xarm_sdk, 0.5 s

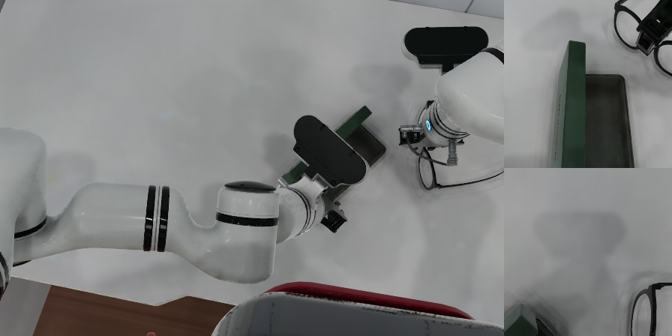R 446 -149 47, 23 -6 -97, 16 -98 10, 18. L 329 -16 43, 39 -29 -88, -60 -80 0, 20. Camera 81 49 812, 34 6 -94, 18 -98 0
right.set_servo_cartesian([446.5, -148.5, 47.3, 174.0, -12.3, 10.6])
right.set_gripper_position(263)
left.set_servo_cartesian([329.5, -15.8, 43.2, -179.9, -28.8, -36.6])
left.set_gripper_position(294)

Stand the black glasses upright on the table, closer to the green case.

right.set_servo_cartesian([446.3, -151.3, 45.8, 175.4, -19.6, 10.7])
right.set_gripper_position(277)
left.set_servo_cartesian([328.8, -17.2, 28.0, -180.0, -28.9, -36.5])
left.set_gripper_position(301)
